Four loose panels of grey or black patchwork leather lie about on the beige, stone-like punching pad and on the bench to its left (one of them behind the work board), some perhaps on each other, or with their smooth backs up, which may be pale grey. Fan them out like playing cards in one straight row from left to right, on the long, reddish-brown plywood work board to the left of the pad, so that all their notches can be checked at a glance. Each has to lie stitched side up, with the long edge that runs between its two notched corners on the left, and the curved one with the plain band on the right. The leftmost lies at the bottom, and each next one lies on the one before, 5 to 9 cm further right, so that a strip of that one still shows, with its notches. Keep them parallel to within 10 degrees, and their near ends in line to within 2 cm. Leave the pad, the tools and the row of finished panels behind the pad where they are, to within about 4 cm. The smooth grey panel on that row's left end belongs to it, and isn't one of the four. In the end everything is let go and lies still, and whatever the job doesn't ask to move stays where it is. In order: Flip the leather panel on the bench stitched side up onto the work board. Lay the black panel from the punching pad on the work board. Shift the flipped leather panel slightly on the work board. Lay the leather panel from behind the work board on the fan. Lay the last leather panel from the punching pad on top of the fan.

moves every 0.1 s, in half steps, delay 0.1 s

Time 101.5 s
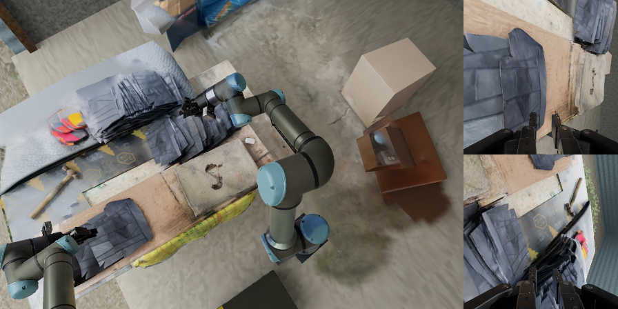C565 R442771427424564497436424497021 L357803306566565538554424536021

hold
R500500500500500500540 L503488494501500499540
R500500500500500500540 L505480486501500499540
R500500500500500500540 L508472480500500500540
R500500500500500500540 L507472477500500500540
R500500500500500500539 L506472478500500500540
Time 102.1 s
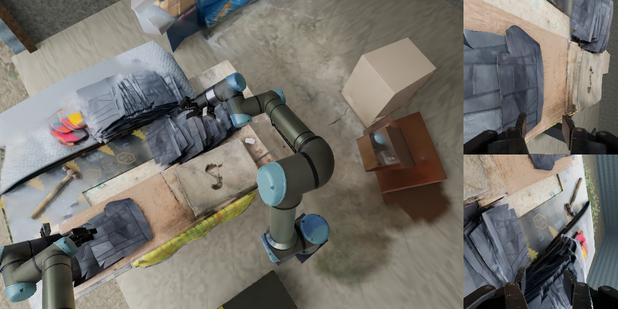C565 R442771427424564497436424497054 L358800304566564538554423536053

R500500500500500500527 L506472478500500500530
R500500500500500500515 L506478484500500500518
L508478483500500500505
L508476480
L507472477
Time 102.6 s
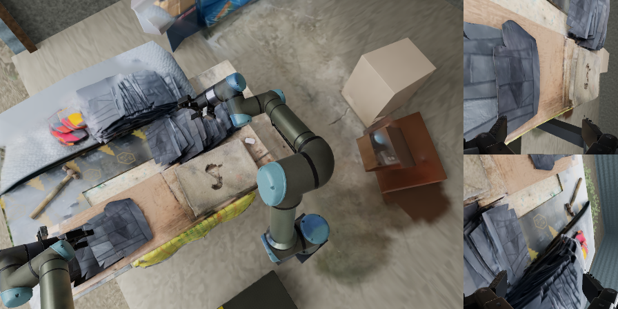C565 R442771427424564497436424497087 L359795300566564538554423536088

L506472478
L508474480
L506476481
L506478481
L502486489
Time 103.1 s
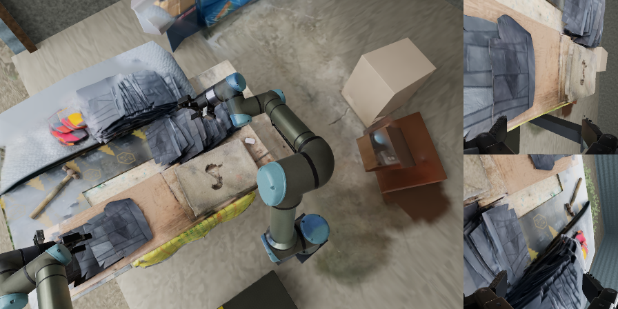C565 R442771427424564497436424497087 L360789296566564538554423535088

L504486490
L504488490
L505482486
L504486487
L504486490
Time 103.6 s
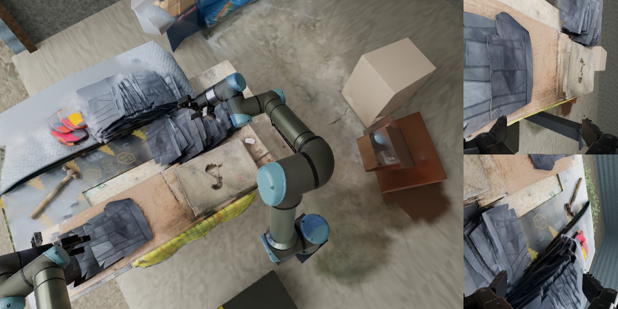C565 R442771427424564497436424497087 L361786293566564538554423535088

L504488490
L504488490
L502490491
L504492493
L504492493
